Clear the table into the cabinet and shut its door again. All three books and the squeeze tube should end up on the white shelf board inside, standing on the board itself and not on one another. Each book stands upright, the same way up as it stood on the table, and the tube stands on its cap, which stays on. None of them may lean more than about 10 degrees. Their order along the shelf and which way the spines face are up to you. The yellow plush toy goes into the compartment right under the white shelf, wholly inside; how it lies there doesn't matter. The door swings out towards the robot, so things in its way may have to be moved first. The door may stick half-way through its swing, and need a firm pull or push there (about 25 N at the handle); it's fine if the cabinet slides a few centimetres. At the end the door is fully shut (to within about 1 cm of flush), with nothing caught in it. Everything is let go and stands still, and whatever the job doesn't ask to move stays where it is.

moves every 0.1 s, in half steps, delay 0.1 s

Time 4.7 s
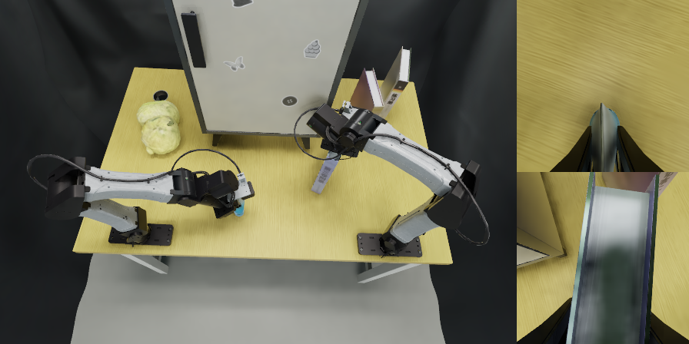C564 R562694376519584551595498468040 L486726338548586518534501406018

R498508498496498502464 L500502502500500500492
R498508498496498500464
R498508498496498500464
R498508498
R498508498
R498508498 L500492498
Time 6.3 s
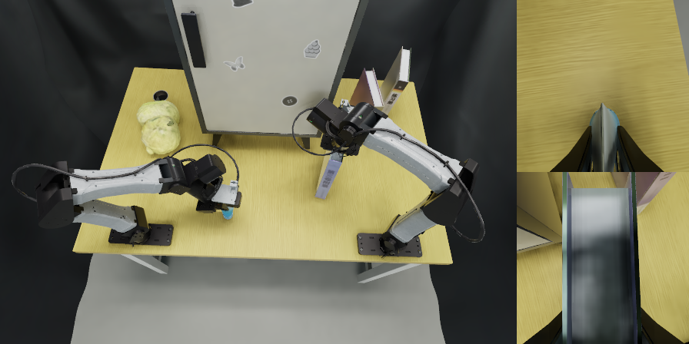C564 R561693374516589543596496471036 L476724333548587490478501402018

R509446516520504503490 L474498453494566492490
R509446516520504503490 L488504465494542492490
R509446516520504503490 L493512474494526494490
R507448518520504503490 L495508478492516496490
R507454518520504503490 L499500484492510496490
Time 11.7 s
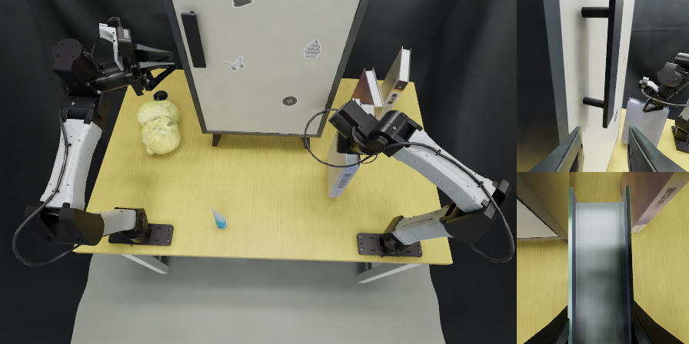C564 R566681369503583556600499495027 L453624387595493530530495405035

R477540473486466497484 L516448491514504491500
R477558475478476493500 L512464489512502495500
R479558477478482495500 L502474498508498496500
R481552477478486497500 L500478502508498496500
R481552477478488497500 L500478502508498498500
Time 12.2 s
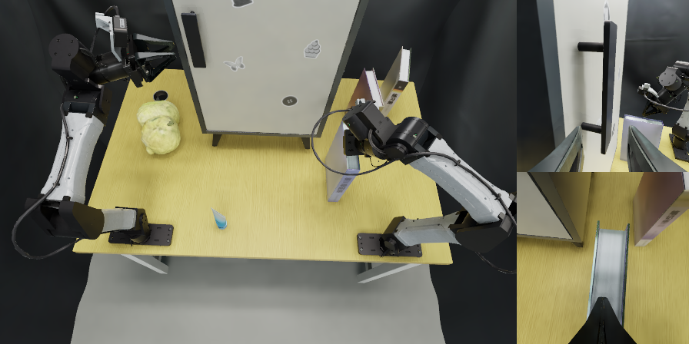C564 R565677368495580560600500508000 L455619387596489526526496403035

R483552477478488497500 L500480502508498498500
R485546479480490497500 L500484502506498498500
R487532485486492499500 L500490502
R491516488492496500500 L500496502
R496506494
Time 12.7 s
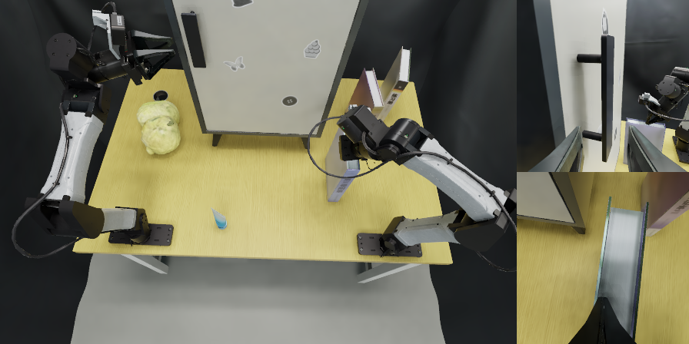C564 R564683366494585553599499512000 L455616387596487526527499404035

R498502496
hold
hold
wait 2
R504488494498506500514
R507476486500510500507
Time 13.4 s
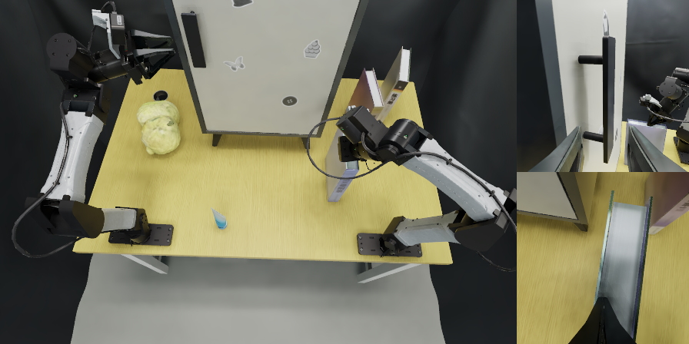C564 R563684365494585552599499513002 L455616387595486527527500404035

R511474473500520500540
R518474465502528502536
R523482469504530502540
R527486479504530498525
R526484493506524498515
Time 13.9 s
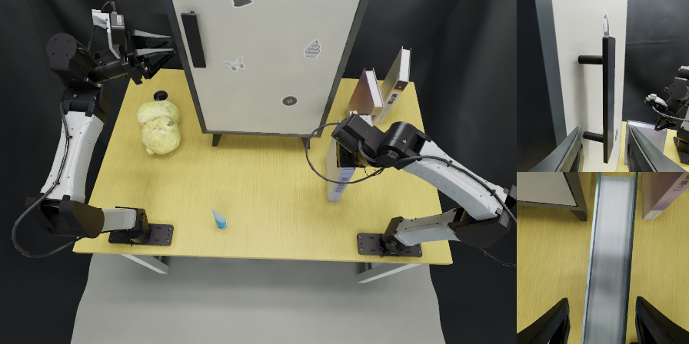C564 R562683359497587550600500506059 L455616387595486527527500404035

R522482501508518498500
R518484507508512498500
R514484509508508498500
R512484509508506500500
R512482509508506498500
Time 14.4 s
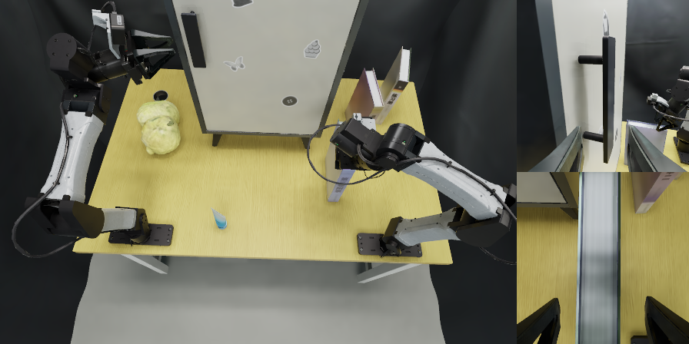C564 R564683357500587550600500499068 L455616387595486527527500404035

R510484508506504500500
R508488506506504500500
R506496504
R504498502
hold
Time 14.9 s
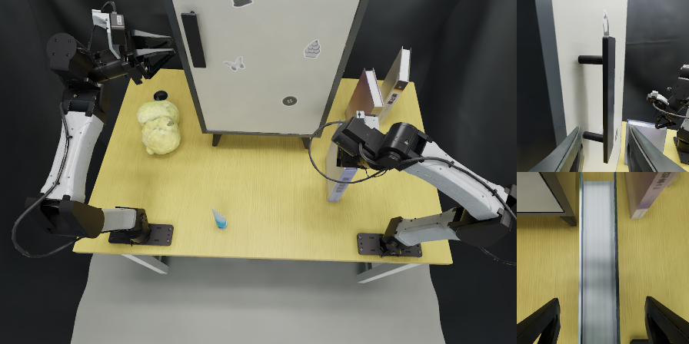C564 R565681358502585553600499497068 L455616387595486527527500404035

hold
hold
hold
hold
hold
hold
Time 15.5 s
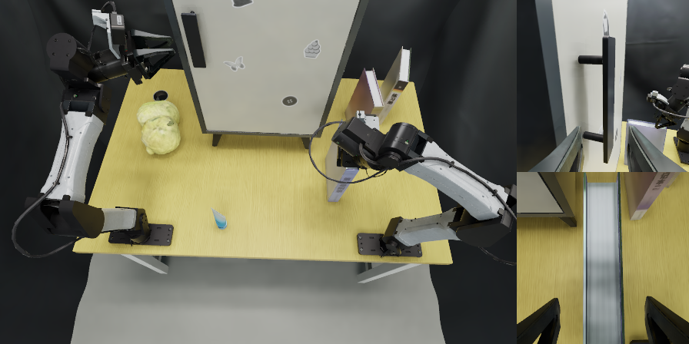C564 R565680358502585553600500497068 L455616387595486527527500404035

hold
hold
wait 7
R500512502 L514496503500504500500
R500520504 L528494507500506500500
R501540512498500500496 L553494512500508500495
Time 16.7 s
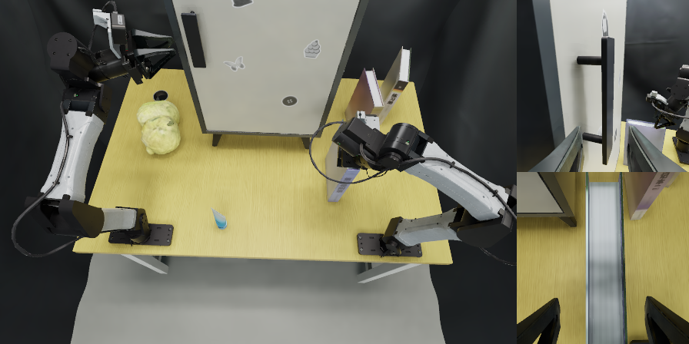C564 R566681358502585553600499497068 L456616387596487525525499403035

R499552520 L567498517500506500495
R497560526500500502493 L563500519500500500493
R491560528 L551504520500494500495
R487546525502498508500 L525504519502490500486
R485532523502500508500 L509502516502490500488
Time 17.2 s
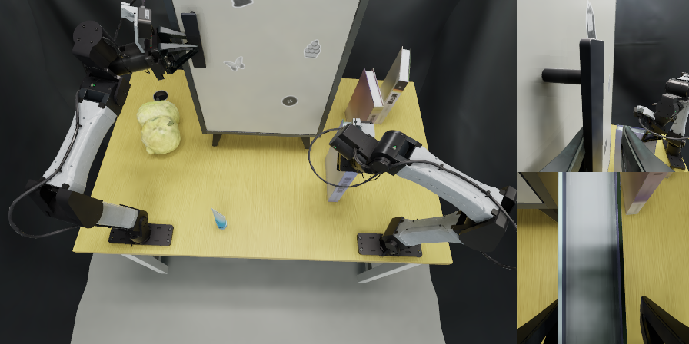C564 R568693361506586551600496495060 L469615387597487518518498402024

R483512517502498510500 L500500506504492500493
R486504511502498508500 L500498496504492500500
R490502506502498506460 L501498476504488500500
R494502502500498504460 L502498458504484500500
R496504502498500502460 L505498430506478500500
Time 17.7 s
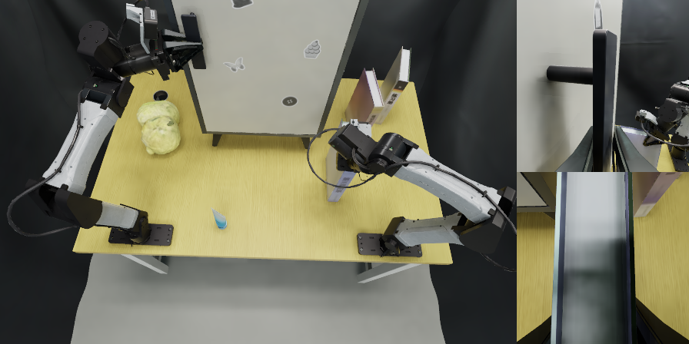C564 R566695363502585553600500496040 L470615388596487523523496403014

R500508504498502496465 L508498412506476502500
R498506504498502498465 L513500401506470502500
R498506506498502498465 L518504405504464502500
R498498506 L519514427502460502500
R498490506 L518522451500454504500
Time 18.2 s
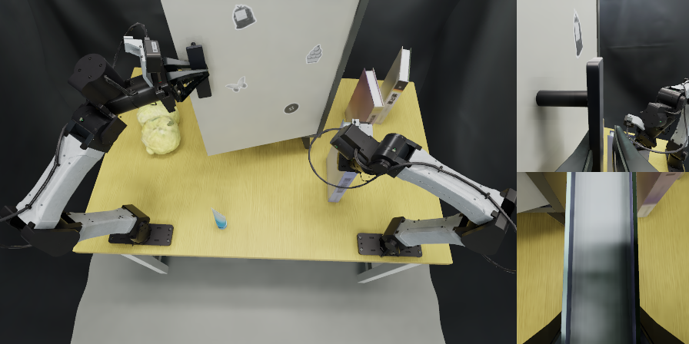C564 R566694362501585553600501497036 L476612364594485530530499405014

R498472506 L521528473498450504500
R498452504 L525532481498448502500
R498446504 L533530472502452502500
R500442506504502504490 L546530452504460502500
R499448514510504506490 L567530431504466502500
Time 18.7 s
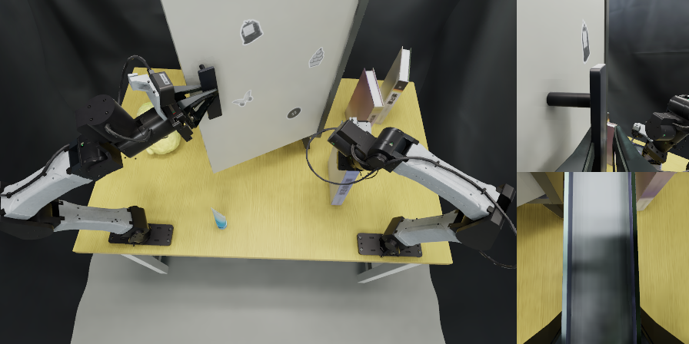C564 R567693361505588547600496498036 L481611352582481554555498416014

R495452520516504507490 L578528420506468502500
R491456524518504509490 L592524412508468500500
R491458526519504511490 L607522403512472499500
R489458527519504511490 L623522400514476499500
R489458527519504511490 L637522401516478501500
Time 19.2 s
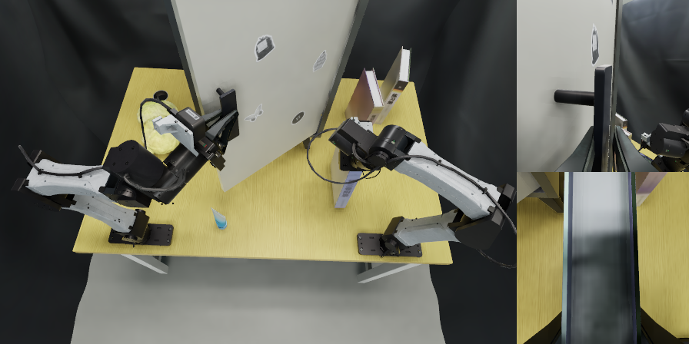C564 R567692360506589545600495498036 L491611339562477575576495435014

R491460526518504509490 L648522409520478503500
R493470522516504507490 L652524413524478505500
R499482518512504503490 L635524432524478507500
R501488514508504502490 L606522451520474509500
R502492508506502502490 L555492479514474499500
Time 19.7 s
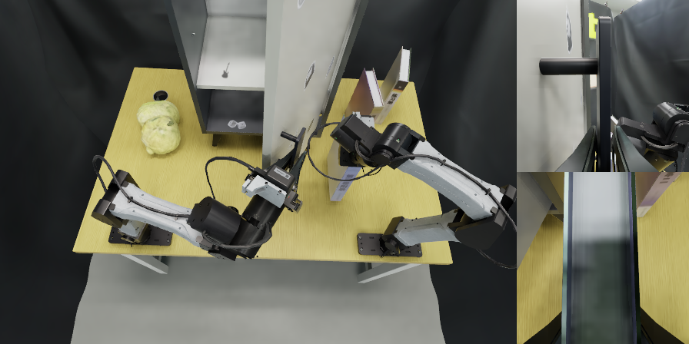C564 R566687362503587550600499497036 L523618321552472581585501447014

R500494504 L524472499508474494500
R498496502 L510480506506480498500
L512492503508484504500
L514506503509490512500
L514510503509492512500
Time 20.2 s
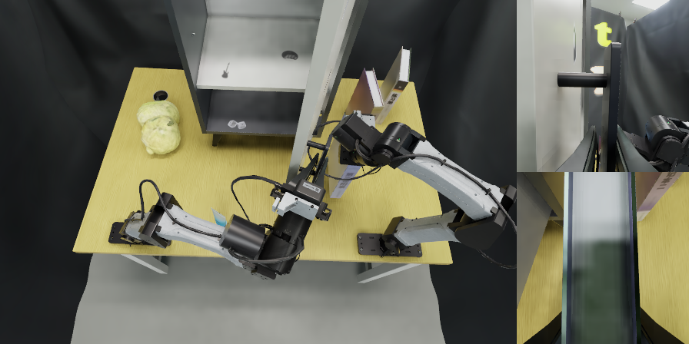C564 R566687363503585552600499496036 L528614318540467586590495456014

L514512503509494514500
L514512503507496512500
L516514501506496510500
L518512501506498510500
L516512501506498510500
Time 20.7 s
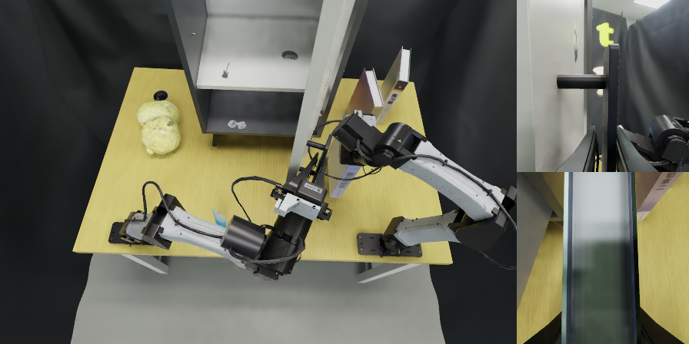C564 R566686363503585552600499496036 L528614319539467586591497458014

L512508501504498508500
L510506500504500506500
L510504496
L508504496
L504502498
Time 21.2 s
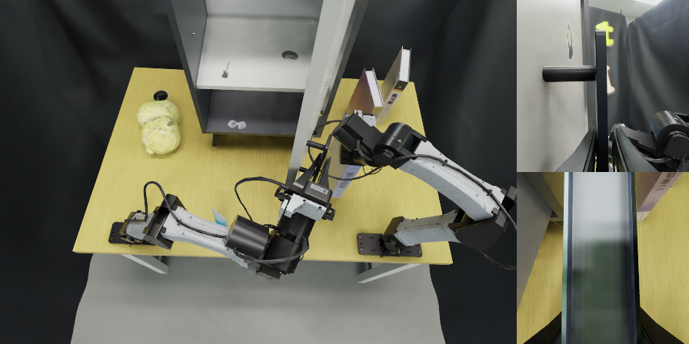C564 R566686363503585552600500496036 L530615319539467586591501459014

hold
hold
L496492500
L494490500
L494490500
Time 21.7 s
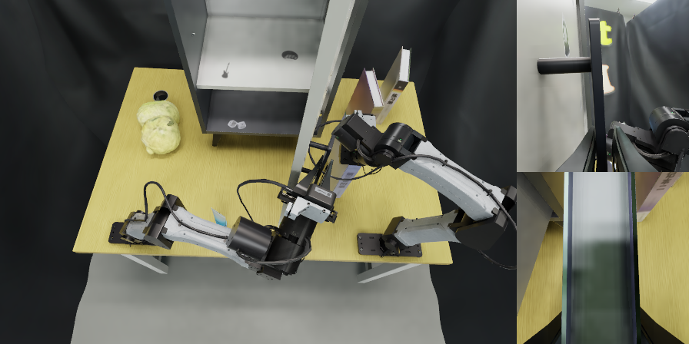C564 R566686363503585552600500496036 L531617319540467586591504459014

L494492500
L493492486500500496509
L491492474500500496509
R499498488498494500490 L483494443500510496505
R499496478498486500490 L478500415500518500500
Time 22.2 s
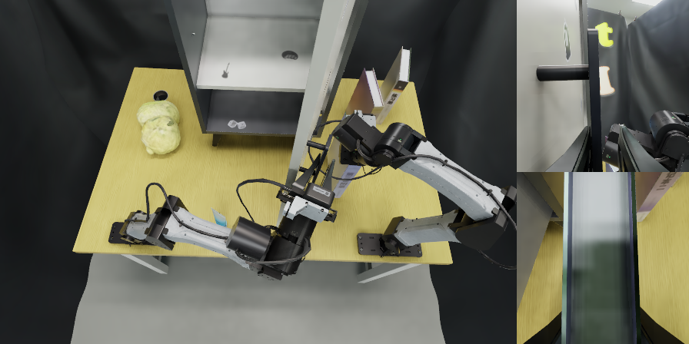C564 R566686363502585552600500496036 L530615318539467586591501459022

R499488446498466500490 L471508395500528504500
R498484414498446498490 L461500388500532504500
R496484378496422496490 L436500425496536498500
R497486358494408492490 L418498466490538492500
R501494352491398488490 L401518491486546495500
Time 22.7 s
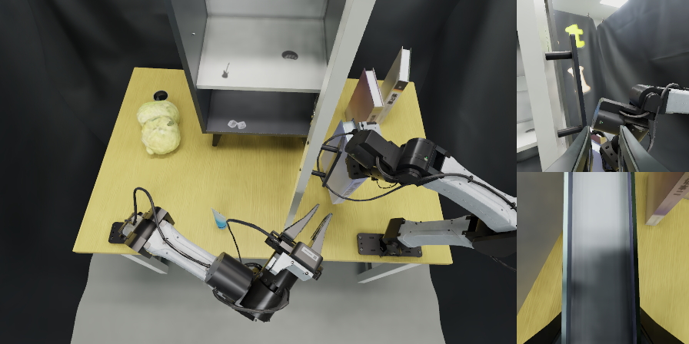C564 R565680351485582555597503523036 L527623296559468574580511441023

R503500356491394486490 L394530497480556493500
R506504364491392484490 L393552487478566495500
R506506368493392484490 L401566473478572497500
R498498366493392484490 L408584466480576503500
R491488362493392488490 L412598462482576507500
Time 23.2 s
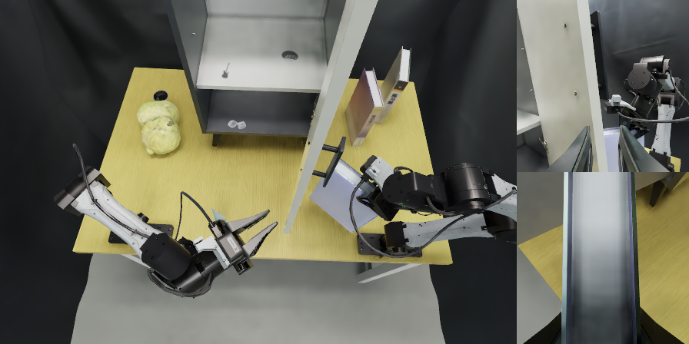C564 R566677324456583535561499580036 L506633296582474550554510416023

R465464355494398492490 L416616460482574509511
R441450351494406494490 L420626462482570509511
R394444367494432494490 L434640465484558507522
R360448385492454496490 L447648471486548505517
R336454412492474498490 L465634476488532501525
